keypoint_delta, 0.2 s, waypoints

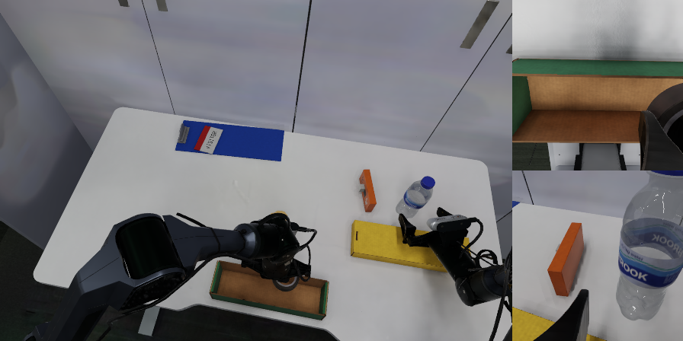R 422 869 393, -17 37 91, 98 0 18, 99. L 43 842 234, 1 100 -1, 99 -1 -15, 12. Camera 958, 0 85 52, 100 0 0

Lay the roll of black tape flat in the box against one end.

R500499500497500500506501500 L531505485492500501504500499
